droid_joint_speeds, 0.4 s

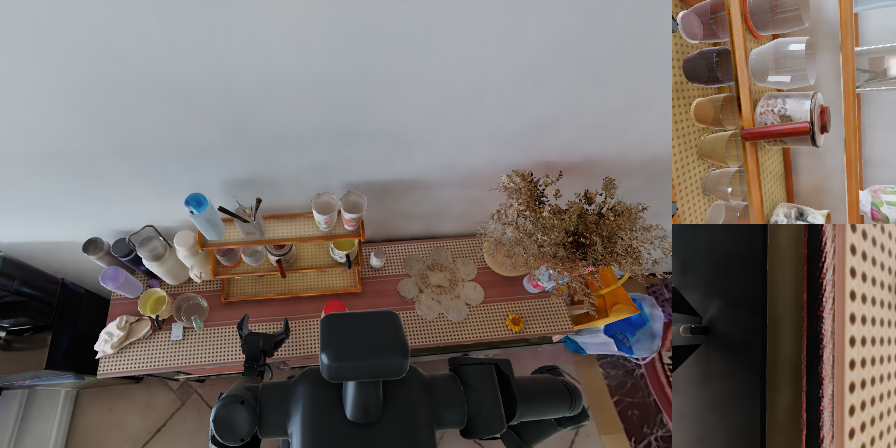R joints -2 -65 111 -76 -73 -66 -25, 122 -431 125, 74 4 -67, 5 -100 0, 8. L joints 71 9 7 -148 7 2 -2, 250 237 409, 95 -12 -29, -13 -99 -2, 107. Camera 6 55 1490, 44 -3 -90, -4 -100 1

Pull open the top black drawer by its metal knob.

[0.32, 0.17, 0.04, 0.30, 0.02, -0.34, -0.05, 1.00, 0.00, 0.00, 0.00, 0.00, 0.00, 0.00, 0.00, 0.00]
